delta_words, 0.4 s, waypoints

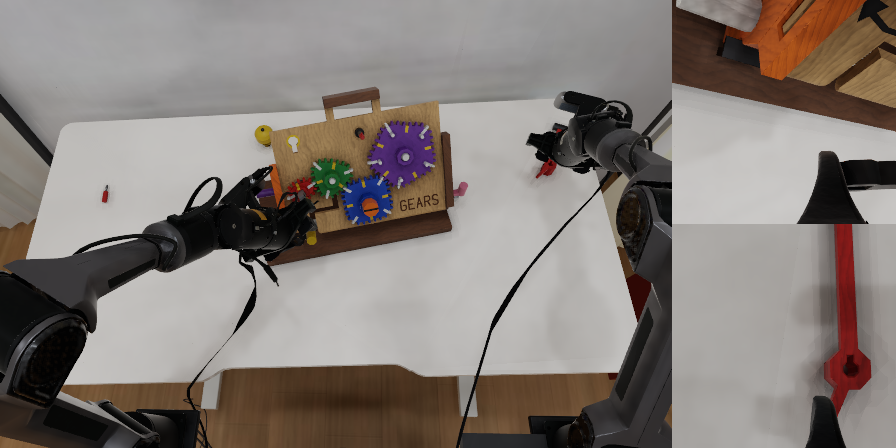R 388 790 491, 16 91 37, 91 1 -41, 42. L -108 721 314, 36 87 32, 78 -48 42, 48. Camera 873, -5 91 41, 100 6 0

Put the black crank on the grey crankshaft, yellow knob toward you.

R right 0 close 1 L right 18 up 53 away 35 tipnear 8 cw 6 tipleft 7 close 44
